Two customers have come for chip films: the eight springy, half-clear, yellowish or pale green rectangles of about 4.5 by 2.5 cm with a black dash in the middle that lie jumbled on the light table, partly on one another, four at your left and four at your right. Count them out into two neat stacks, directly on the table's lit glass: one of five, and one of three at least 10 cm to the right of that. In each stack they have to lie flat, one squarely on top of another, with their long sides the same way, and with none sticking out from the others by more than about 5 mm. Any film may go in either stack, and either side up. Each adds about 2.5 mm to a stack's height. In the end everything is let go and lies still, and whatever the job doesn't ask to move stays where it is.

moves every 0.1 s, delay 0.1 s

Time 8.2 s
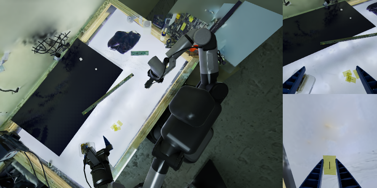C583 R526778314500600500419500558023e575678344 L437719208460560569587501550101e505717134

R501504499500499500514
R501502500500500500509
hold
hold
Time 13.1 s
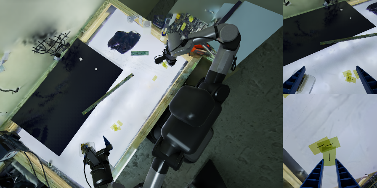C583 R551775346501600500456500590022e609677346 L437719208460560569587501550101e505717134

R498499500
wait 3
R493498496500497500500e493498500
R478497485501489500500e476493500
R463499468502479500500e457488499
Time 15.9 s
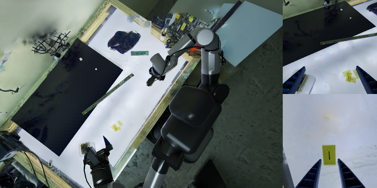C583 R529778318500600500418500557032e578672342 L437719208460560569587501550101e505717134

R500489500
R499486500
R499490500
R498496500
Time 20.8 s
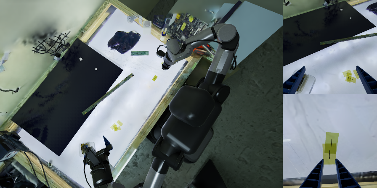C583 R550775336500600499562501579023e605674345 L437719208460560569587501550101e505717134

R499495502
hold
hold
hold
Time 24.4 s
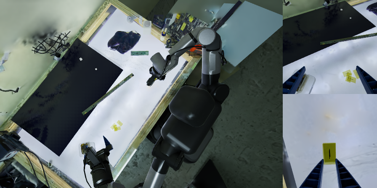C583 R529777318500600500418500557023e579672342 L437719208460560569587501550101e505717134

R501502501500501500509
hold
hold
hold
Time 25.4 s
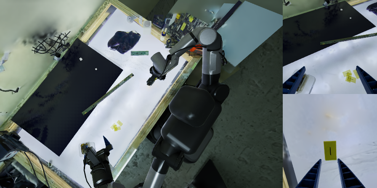C583 R530774318501600500419501558032e580671342 L437719208460560569587501550101e505717134

R498496500
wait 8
Re500500500
R500500502500498500500e500501501
R500500503500495499500e500502501
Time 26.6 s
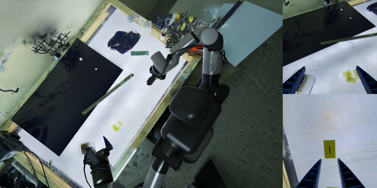C583 R529773318500600500418500557032e581671342 L437719208460560569587501550101e505717134

R500501504499494499500e500504502
R500501505499493499500e501505503
R500501506499491499500e502506504
R500502507499489498500e502507504
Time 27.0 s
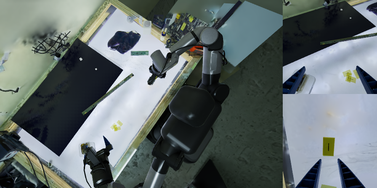C583 R529773320501600499411502546032e581672343 L437719208460560569587501550101e505717134

R501502508498488498500e502507504
R502502509498487498500e503508505
R503502510498487498500e504509505
R503503510497486498500e504509505
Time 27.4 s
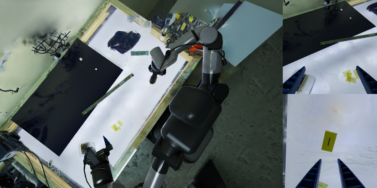C583 R530773324505600498404505527032e582675345 L437719208460560569587501550101e505717134

R503503511497485498500e504509505
R504502512497484498500e505510505
R506502512496484498500e505510505
R507503512496484498500e506510505
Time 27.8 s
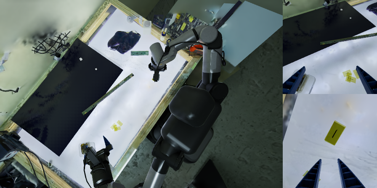C583 R531774328508600495400508505032e584678346 L437719208460560569587501550101e505717134

R507503512496484498500e505510505
R507503511495484498500e505510504
R509503511494484498500e506509504
R510503511494484499500e507509504
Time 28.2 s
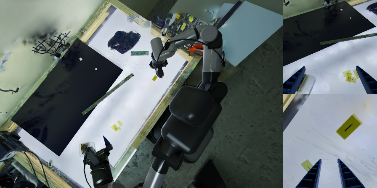C583 R534774334513599491404510475032e586683348 L437719208460560569587501550101e505717134

R510503511494485499500e507509504
R510503510494486499500e506508503
R510503509495486499500e506508503
R510502509495487500500e506507503
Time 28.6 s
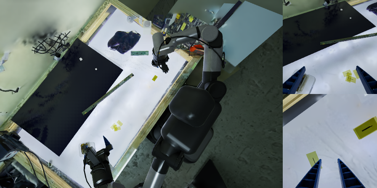C583 R538775338517598486412508452032e589686350 L437719208460560569587501550101e505717134

R510502508494488500500e506507502
R510502507495489500500e505506502
R509502506495490500500e504505502
R508501506496492500500e504505501
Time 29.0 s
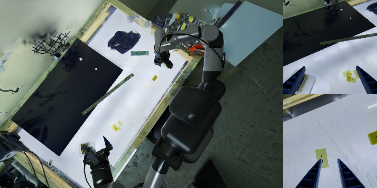C583 R541775341519597482421504438032e591688351 L437719208460560569587501550101e505717134

R507501505496493500500e504504501
R506501503497494500500e503503501
R505501502498497500500e502502501
R503501502e502502500
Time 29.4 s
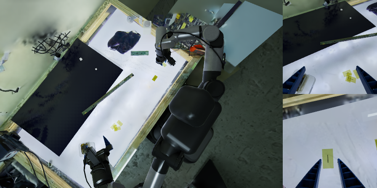C583 R544775342521596479429500430032e592689351 L437719208460560569587501550101e505717134

R502501501e500501500
hold
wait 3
R501505500
R501508500
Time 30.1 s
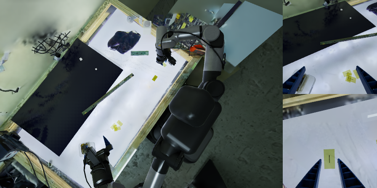C583 R544776343520596479428500430032e593689351 L437719208460560569587501550101e505717134

R501509500
R501508500
R501506500e494493498
R501505500e494491497
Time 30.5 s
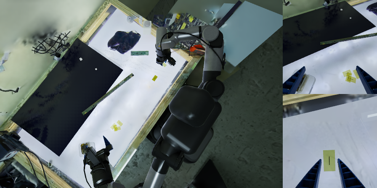C583 R544779342520595478428500430032e592689351 L437719208460560569587501550101e505717134

R500501502501499499486
R499501501500499500486
R500501500500500500492
hold
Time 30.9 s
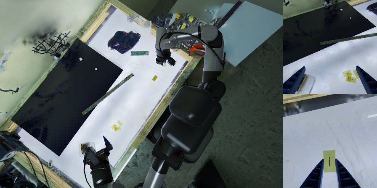C583 R544779343521596479429500430022e591688351 L437719208460560569587501550101e505717134

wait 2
R501498500500500500506
R501494500
R500487500
R499482500
R498487500e499489497
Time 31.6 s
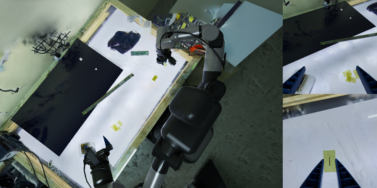C583 R545776343521595479429500430022e592687350 L437719208460560569587501550101e505717134

R498495500e498492497
hold
R498499499
hold
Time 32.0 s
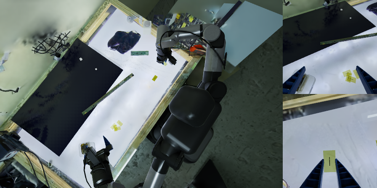C583 R545774343521595479429500430022e592684350 L437719208460560569587501550101e505717134

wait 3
R496494494500505500500
R492489488500510500500
R485489480500513500500
R481491474500515500500
R485494478500510501500e491488495
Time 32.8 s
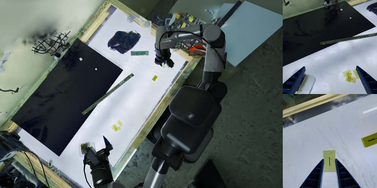C583 R540771337518595476418501443022e590682349 L437719208460560569587501550101e505717134

R485495478500508501500e490487494
R483496475501511499500
R480496471500511500500
R481497471500511500500
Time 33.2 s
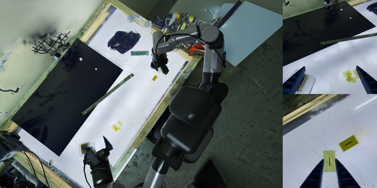C583 R532769325513595473409500459022e585678347 L437719208460560569587501550101e505717134

R480497470500511500500
R479497470500511501500
R480498470500511501500
R480498469500511500500
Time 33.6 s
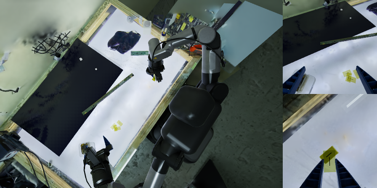C583 R525768314508595471403500474022e580677345 L437719208460560569587501550101e505717134

R480499470500511500500
R480499470500511500500
R480500469500511500500
R480501470500511500500
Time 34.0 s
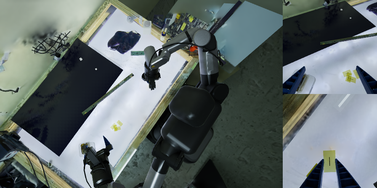C583 R516768300502595470400500494022e571674340 L437719208460560569587501550101e505717134

R481501470500511500500
R481502470501511500500
R481503471501511500500
R482505473500513500500
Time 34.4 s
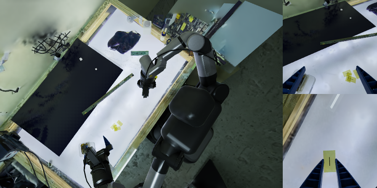C583 R508769289497595470400500510022e564672335 L437719208460560569587501550101e505717134

R484505477500514500500
R489504483501510500500
R491504487501510500500
R492505489500512500500e492500493
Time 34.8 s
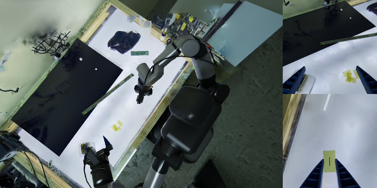C583 R502770280492595471404500528022e557670329 L437719208460560569587501550101e505717134

R494505491500510500500e494502496
R497502492500505500500
R498502494500506500500
R496503495500509500500
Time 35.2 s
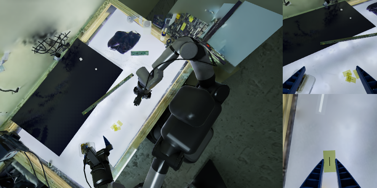C583 R500772276488595472409501541022e555670326 L437719208460560569587501550101e505717134

R497505497501508500500
R498504497501507500500e497503499
R499502498501504500500e499506505
R500502497499504500500
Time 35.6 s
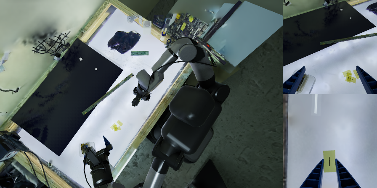C583 R499773275485596475414500551022e553669324 L437719208460560569587501550101e505717134

R500504498499507500500
R499505499500508500500
R500504500501504500500
Re500503502
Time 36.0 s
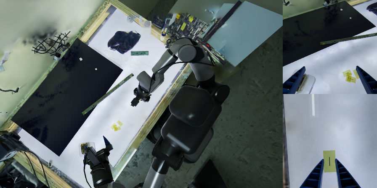C583 R498774274483595475419500558022e553669323 L437719208460560569587501550101e505717134

Re500504504
hold
hold
hold
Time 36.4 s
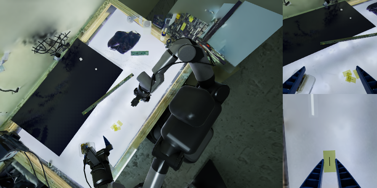C583 R498775274483596476419500559022e552670324 L437719208460560569587501550101e505717134

R500502500
R500505499
R500508499
R500509501e497511506
R500508501e498512508
R500505499
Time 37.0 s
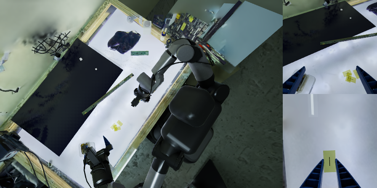C583 R499778274483596476419500558022e552672324 L437719208460560569587501550101e505717134

R500502500500501500514
R499501500500501500510
R499501500500500500505
hold
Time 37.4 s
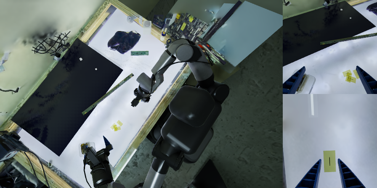C583 R498778274483596476419500559032e551673325 L437719208460560569587501550101e505717134

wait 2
R500497500
R500493500
R500488500500500500540e506502508
R499485500500500501540e507503509
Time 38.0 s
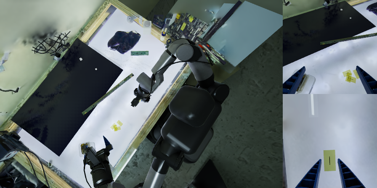C583 R499776274483596477419500559046e552673326 L437719208460560569587501550101e505717134

R499491499499500501540
R500497499499500500536
R501500500500500499523
R500500500500500500509
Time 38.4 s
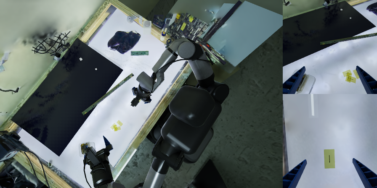C583 R498774274483595476419500559096e553674328 L437719208460560569587501550101e505717134

hold
hold
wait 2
R500498505e503499502
R500493520502501500500e510496507
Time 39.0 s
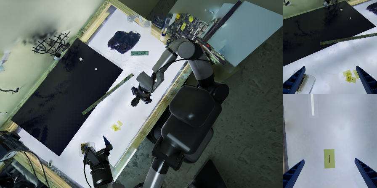C583 R498774275482595476419500559100e555673329 L437719208460560569587501550101e505717134

R501487540505502501500e520493513
R504481558507502501500e531491518
R512477569507503501500e541491522
R520474575506504500500e550492523
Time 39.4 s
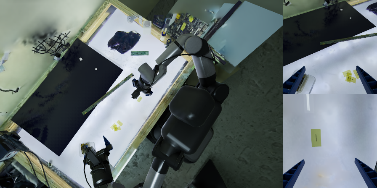C583 R500768292481597483420495560100e564672334 L437719208460560569587501550101e505717134

R531472575505503499500e557494522
R540473571503503499500e561498519
R548475563500502498500e564503515
R553479552497501498500e563508510
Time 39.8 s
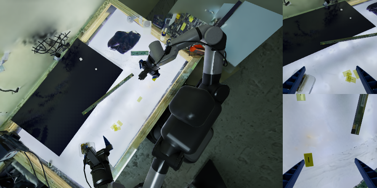C583 R516756325483598489421493561100e589671343 L437719208460560569587501550101e505717134

R552483541495500500500e561512506
R551487530494500500500e556515502
R546491519494499501500e548517499
R537494511494498502500e539516497
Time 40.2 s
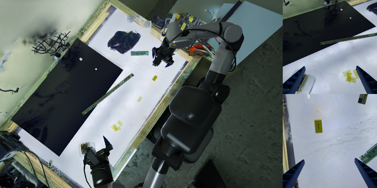C583 R535751337484597482420498560100e609675345 L437719208460560569587501550101e505717134

R529497505494499501500e529513496
R517498503496500501500e516507497
R506499501e507503499
hold
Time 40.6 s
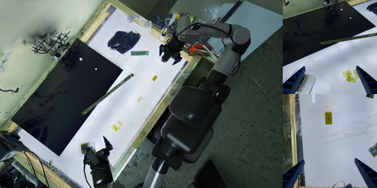C583 R545750340483596476419500559100e620679344 L437719208460560569587501550101e505717134

hold
hold
hold
L500501500498500500500e500496499
L501505501492501500500e498483498
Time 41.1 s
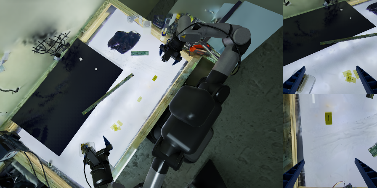C583 R545750339483595476419500559100e621679344 L437719208460561568587502550101e504716134

L503511502485503499500e495467499
L505518505478506498500e491453503
L508526509473508497500e486444510
L511534513471510495500e480442519
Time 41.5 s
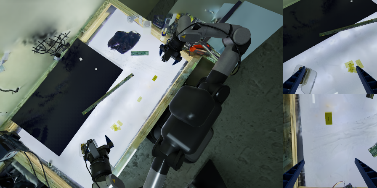C583 R545750339483595476419500559100e621679344 L439725210466579551590513541101e500700136

L517544516470513492500e474446530
L522552517471515490500e469455539
L527556515473516488500e467467544
L531555512477516487500e468480545
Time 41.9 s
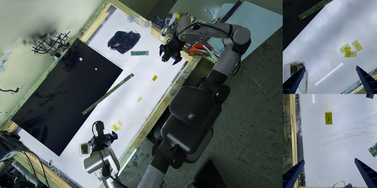C583 R545750339483595476419500559100e621679344 L447745217485597519598512516101e490682149

L531549509481514488500e472490541
L527539505486510491500e478497532
L518524503492506494500e487500520
L508510500497503497500e495501508
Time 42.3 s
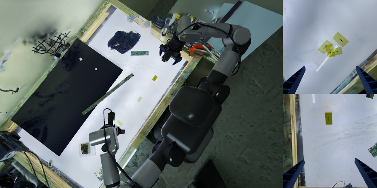C583 R545750339483595476419500559100e621679344 L457760220499600501600501500101e481678161

L502503500
hold
hold
hold
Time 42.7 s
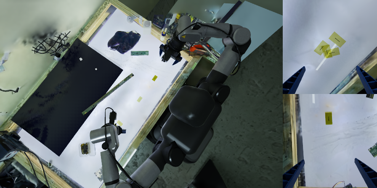C583 R545750339483595476419500559100e621679344 L458761220500600500600500499101e480678163

L502506504500496500489
L504511508500491500489
L506514508499488500481
L507516508499486500487
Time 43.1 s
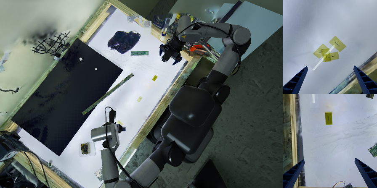C583 R545750339483595476419500559100e621679344 L459763222500600501600500509089e479678164

L507516508499485500481
L507514507499485499487
L505512505500486499481
L504511504500485500487
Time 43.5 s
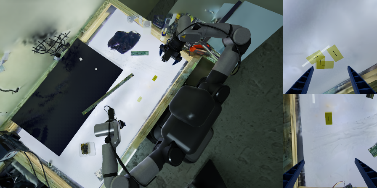C583 R545750339483595476419500559100e621679344 L461769227500600501594500534062e476678169

L504510503499485500482
L504509503499486500487
L502506501499492500493
L502506501500491500487
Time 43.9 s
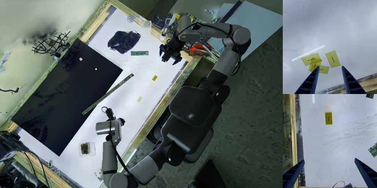C583 R545750339483595476419500559100e621679344 L462772228500600500587500550044e475679170

L502506502500488500488
L503505500499492499493e500497505
L502505500499491499500
L500504501500487500500
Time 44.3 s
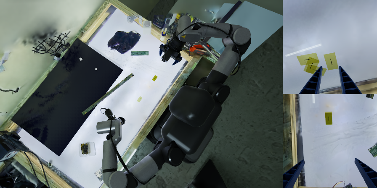C583 R545750339483595476419500559100e621679344 L463774229500600500579500562033e475678172

L500503501500491501500
L500503500500493501500
L501503501500491500500
L501502500500494500500
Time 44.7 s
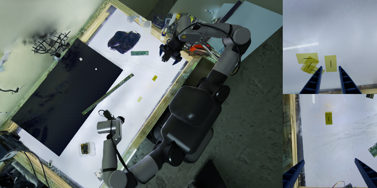C583 R545750339483595476419500559100e621679344 L463775229500600501567500574032e475678172

hold
hold
hold
L500504499
L500507499
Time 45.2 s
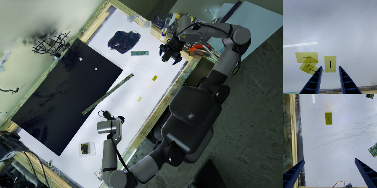C583 R545750339483595476419500559100e621679344 L463776229500600501566500575032e475678172

L501509498
L502508498
L502506499
L501505499
